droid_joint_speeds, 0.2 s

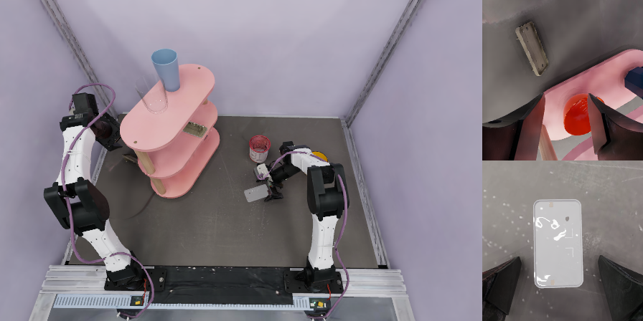R joints 10 123 84 -61 -50 -105, 343 -140 20, -24 74 -63, 94 33 2, 88. L joints 16 110 108 -55 5 -37, 461 400 193, 54 6 -84, 67 -63 39, 46. Camera -108 -36 973, 53 -1 -85, 1 -100 2

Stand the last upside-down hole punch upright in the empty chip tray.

[-0.02, -0.05, 0.08, -0.14, 0.00, -0.04, 0.01, -0.02, 0.21, 0.24, -0.23, -0.10, -0.11, 0.48]
